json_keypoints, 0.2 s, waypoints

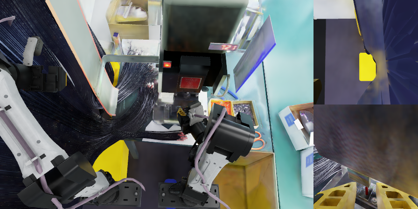R 306 -122 112, 86 43 -27, 44 -90 -3, 21. L 273 294 385, 48 -1 -88, -2 -100 -1, 94. Camera -26 -29 898, 41 2 -91, 3 -100 0
{"right": {"points": [202.8, -173.3, 144.6, 297.3, -103.7, 112.2, 315.0, -140.1, 111.2]}, "left": {"points": [215.7, 295.1, 490.5, 271.6, 237.5, 384.6, 273.9, 351.5, 385.2]}}

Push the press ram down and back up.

{"right": {"points": [195.0, -185.5, 147.7, 283.7, -106.0, 122.4, 305.4, -141.1, 121.9]}, "left": {"points": [215.7, 295.0, 490.6, 271.6, 237.4, 384.7, 274.0, 351.4, 385.4]}}
